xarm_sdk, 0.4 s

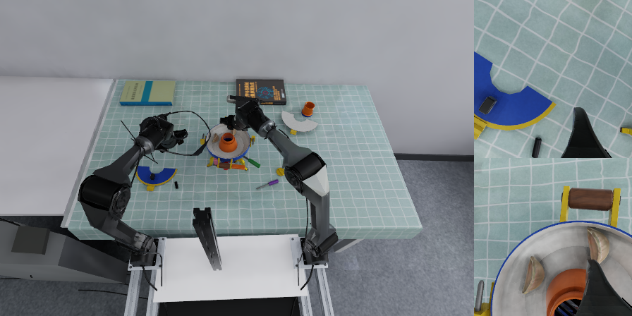R 437 -19 181, 43 16 -89, 2 -99 -17, 30. L 359 226 161, 35 7 -93, 46 -88 11, 41. Camera -194 -8 968, 52 -2 -85, -1 -100 2
right.set_servo_cartesian([437.0, -19.4, 180.9, -169.3, -25.6, -3.3])
right.set_gripper_position(252)
left.set_servo_cartesian([358.7, 226.5, 161.2, 173.0, -20.0, 30.2])
left.set_gripper_position(351)

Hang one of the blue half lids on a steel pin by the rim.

right.set_servo_cartesian([437.1, -19.5, 180.8, -169.2, -25.6, -3.3])
right.set_gripper_position(249)
left.set_servo_cartesian([337.6, 251.3, 126.5, 175.5, -15.1, 48.4])
left.set_gripper_position(349)
